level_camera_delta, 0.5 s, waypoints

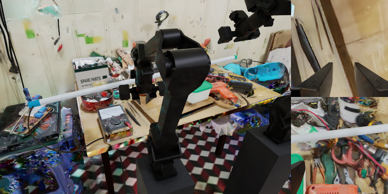R 380 196 834, -24 64 73, 95 -1 32, 86. L -11 388 615, -5 94 34, 98 -1 17, 22. Camera 473, 0 51 86, 100 0 0

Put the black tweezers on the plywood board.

R500500500 L465517479499467501501
